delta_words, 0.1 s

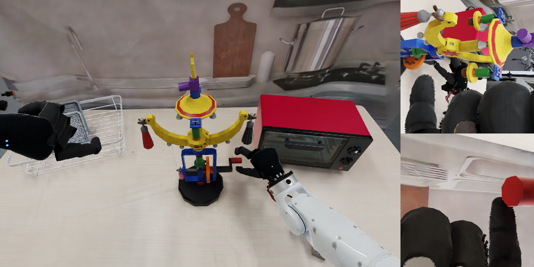R 108 593 438, -78 54 31, 0 50 -87, 34, tips -11 -132 194, -3 -179 191, -4 -127 90, 6 -125 86, 10 -127 69. L -250 305 298, 4 65 76, 100 4 -9, 50, tips -41 127 192, -32 185 187, -11 134 94, -1 132 80, 10 126 67. Camera 697, -2 72 69, 100 3 0

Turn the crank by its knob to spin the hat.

R left 4 down 3 away 1 close 34t512491495i508512493m500500500r500500500 L right 0 open 2t500500500i500500500r500500500
